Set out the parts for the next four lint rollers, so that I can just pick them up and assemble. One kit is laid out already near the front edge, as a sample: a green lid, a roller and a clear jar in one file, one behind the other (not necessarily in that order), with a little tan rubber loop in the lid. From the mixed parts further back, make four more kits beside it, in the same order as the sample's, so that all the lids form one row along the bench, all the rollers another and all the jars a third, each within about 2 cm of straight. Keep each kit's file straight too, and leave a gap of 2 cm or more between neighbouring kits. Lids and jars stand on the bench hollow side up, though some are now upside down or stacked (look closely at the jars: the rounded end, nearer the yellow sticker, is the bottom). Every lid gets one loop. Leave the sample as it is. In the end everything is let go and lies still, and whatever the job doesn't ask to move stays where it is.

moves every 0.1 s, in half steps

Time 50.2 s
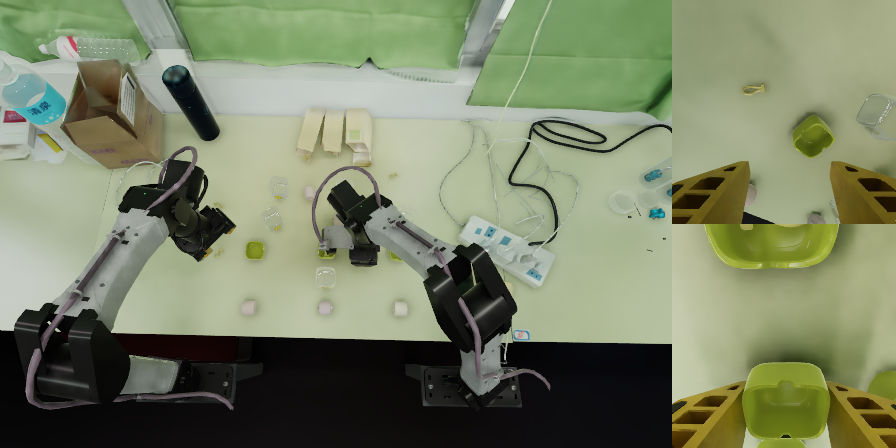C572 R519726310504600502498499600043 L433700308512599503568489572049

R499504492 L452542496485480524500
R497504492 L456538495488482519500
R497504492 L467536494490484515500
R499504494 L475536491491488511500
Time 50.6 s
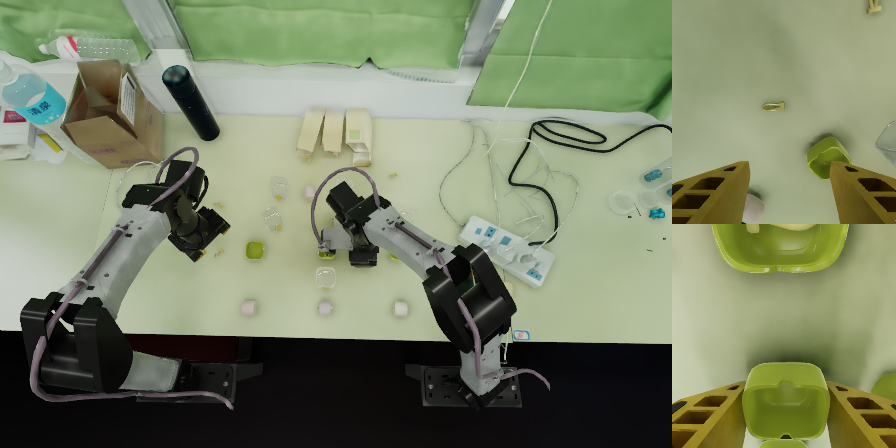C572 R519726310505600501498499600043 L429702308505600501565496576049

R500504496 L483540490491490507500
L485546488491490505500
L484550482489490505500
L484550480487492506500
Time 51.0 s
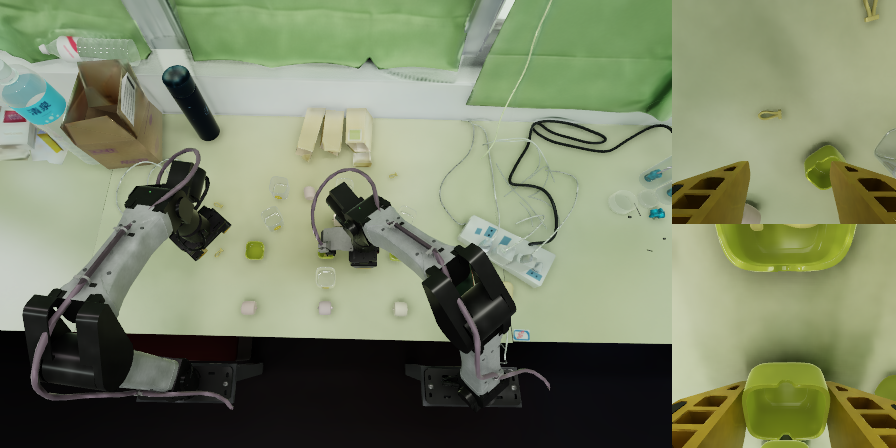C572 R519726309505600501497499600043 L429705309505600502565495576049

L484542480487492506500
L486536480487492504500
L486532480489492505500
L486532480489492505500
L486532480489492505500
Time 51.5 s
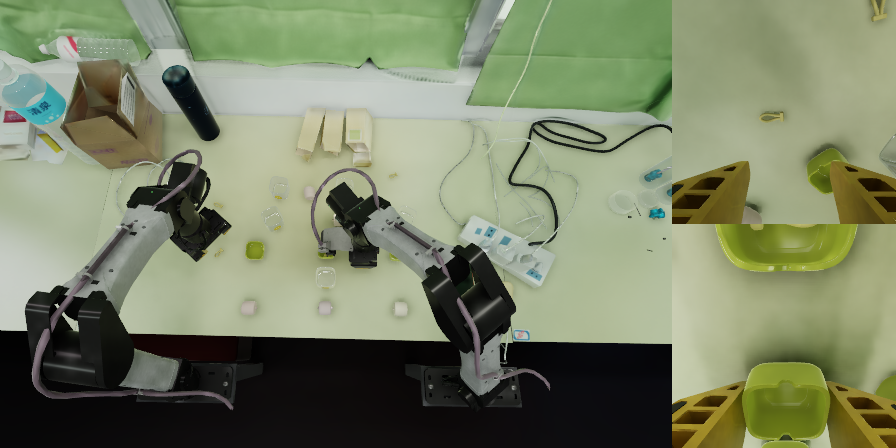C572 R519727309505600501497499600043 L428706309504600501565496576049

L486532480489492505500
L488526484489492505500
L493514491494494503500
L496506498
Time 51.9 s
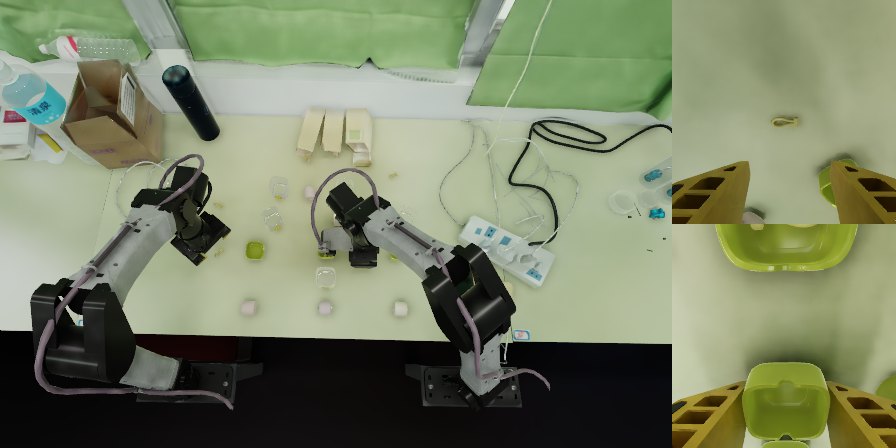C572 R519727309505600501497499600043 L427709307502600497562501578049

hold
hold
hold
hold
L500524496
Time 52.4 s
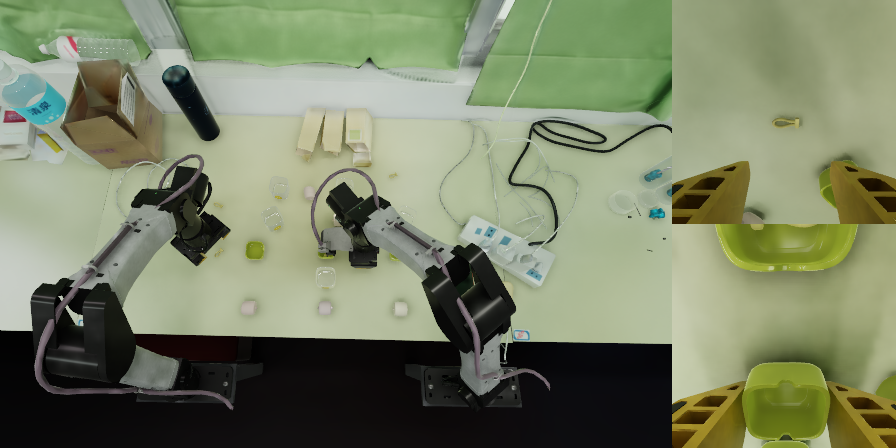C572 R519727309505600501497499600043 L427710307502600497562501579049

L499542494
L499540492496502500500
L499534494
L500528502
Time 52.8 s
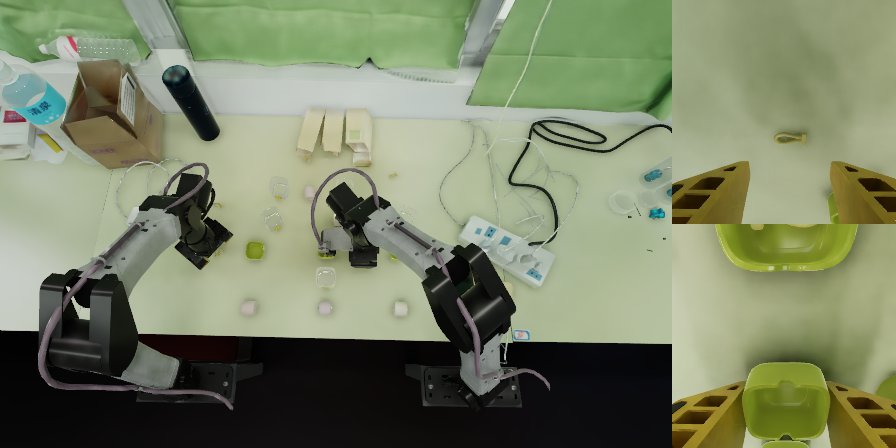C572 R519727309505600501497499600043 L427716306502600496562502579049

L500528500
L500526498
L502518498
L502516500
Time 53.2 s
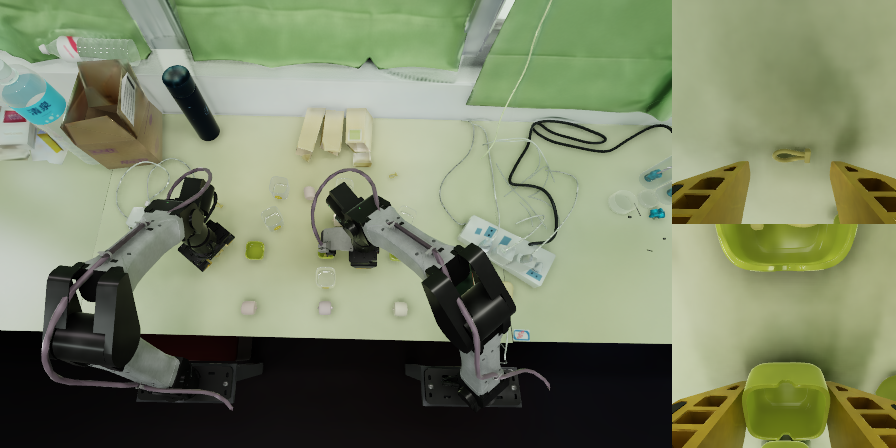C572 R519727309505600501497499600043 L426721306502600496561502579049

L502516502
L502516502
L502518502
L502512502
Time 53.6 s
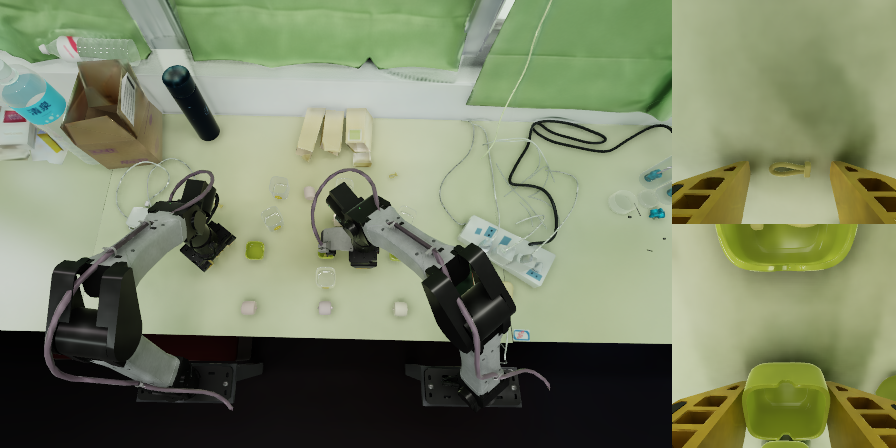C572 R519727309505600501497499600043 L426723307502600496561502579049

L502506500
L502506500
L502506500
L502506500
L502506500
L502506500
L502506500
L502506500
L502506500
L502506500
L502506500
L502506500
L502506500
R500500500500500500523 L502506500502502498465
R500500500500500500523 L502506500502502498465
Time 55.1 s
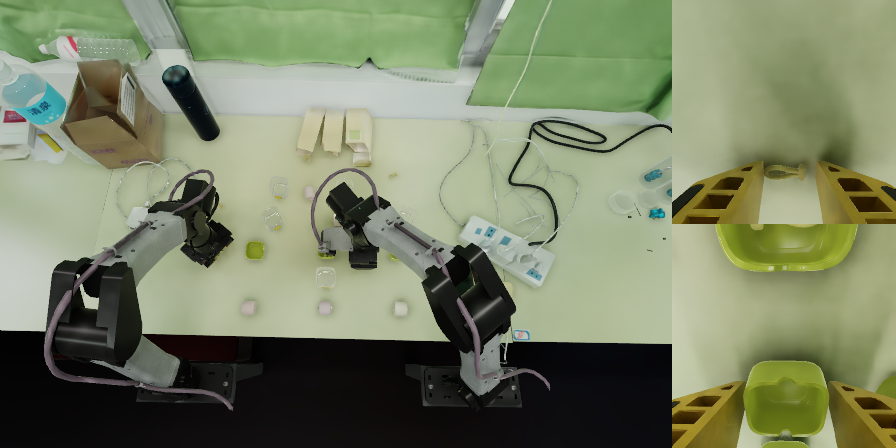C572 R519727309505600501497499600057 L426723308502600498561500579027

R500500500500500500516 L501506494498502500484
L501506494498502500492
L503506494498504500493
L503506494498504500493
R492462513505500505500 L503476504502502498490
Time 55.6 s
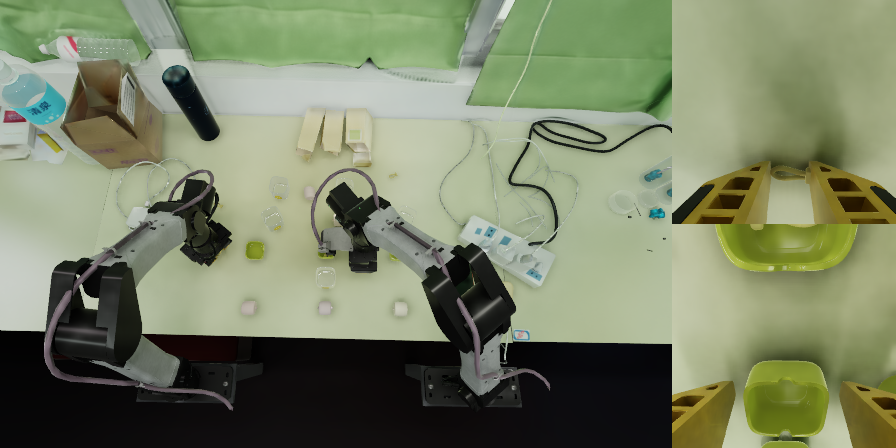C572 R519727309505600501497499600065 L426723307502600498561500579022

R483424524511500509500 L504444517508502497490
R483398524511500509500 L503430508504502499490
R481378526513500512500 L503418506504502499490
R486392518513500512500 L505426523512502498490
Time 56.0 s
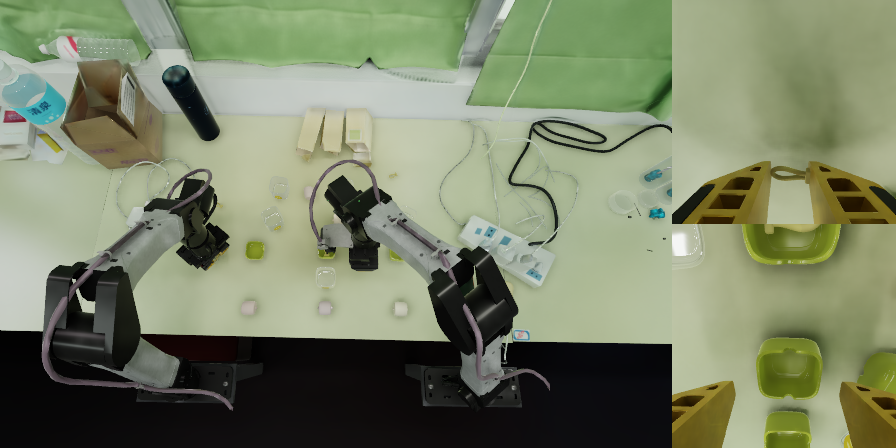C572 R519720309507600499497502600065 L426720303501600490561507579022

R488414517511500509500 L504442531516502498490
R493434511507500507500 L504456531514502498490
R493442509507500507500 L505460527514502498490
R493444509507500507500 L504460529514502498490
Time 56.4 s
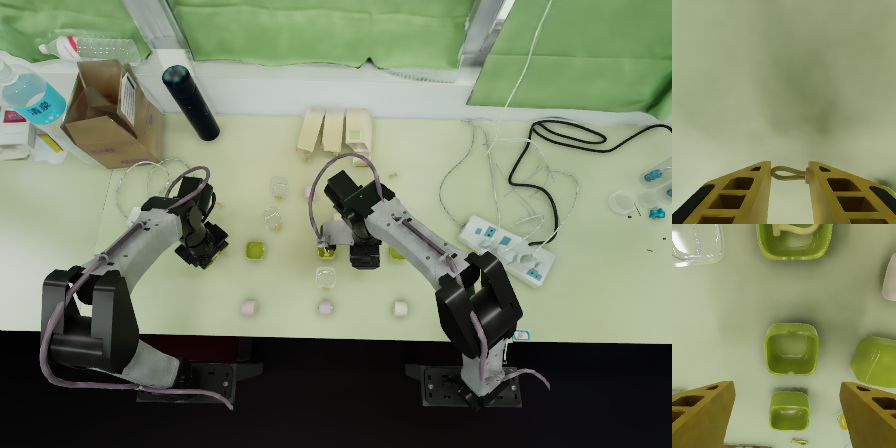C572 R520714308508600498497503600065 L426718304501600491561506579022

R493444509507500507500 L504460529514502498490
R488446515509500509500 L505466525512502498490
R488452517511500509500 L504478515508502499490
R488454515511500509500 L501492504
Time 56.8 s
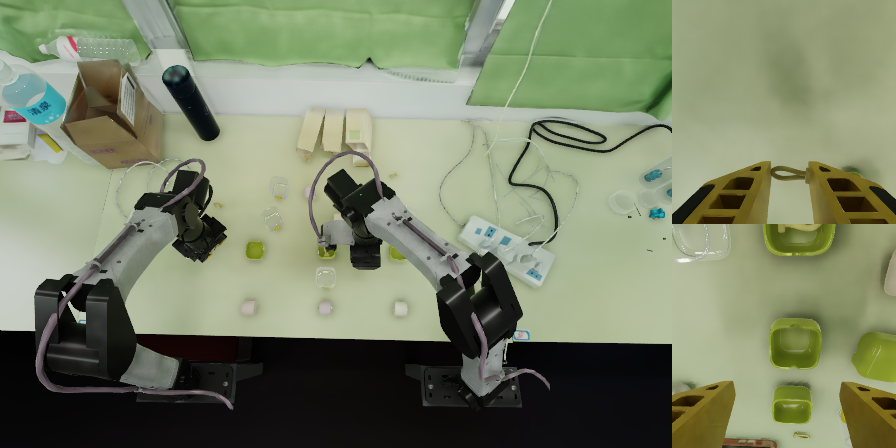C572 R520713308508600497497504600065 L426713307502600497562501579022

R488456515511500509500
R488456515509500509500
R490460513509500509500
R493472507507500507500
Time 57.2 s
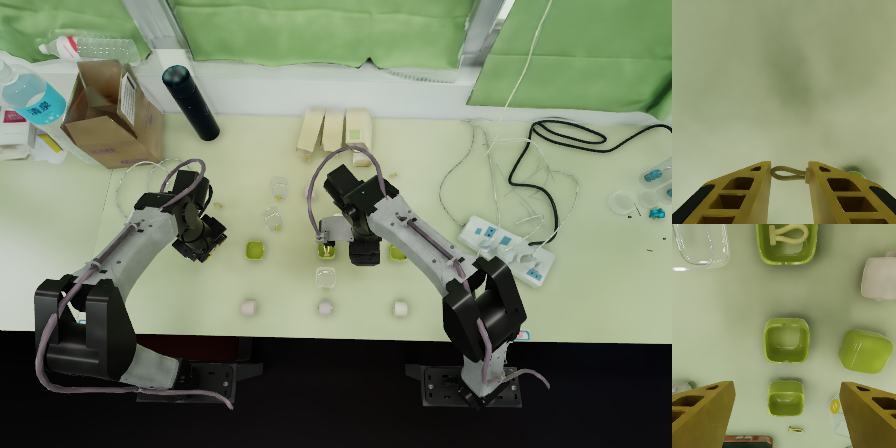C572 R519708310505600501497500600065 L426713307502600497562501578022

R496488501
hold
hold
hold
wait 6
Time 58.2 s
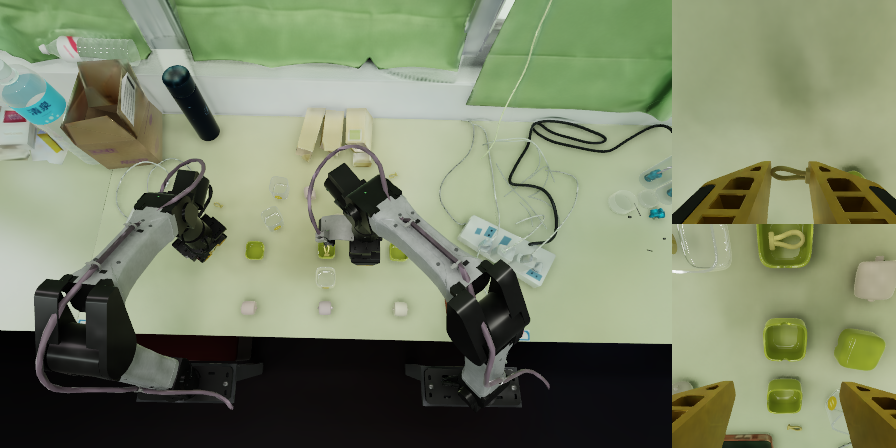C572 R519707310504600501497499600065 L426713307502600497562501578022

hold
R483502524499496506494 L530492502500504498490
R466500548498492516494 L558484503500508498490
R470508543496492514500 L554486505500506498490
R474522543492490513492 L562490504500504498490
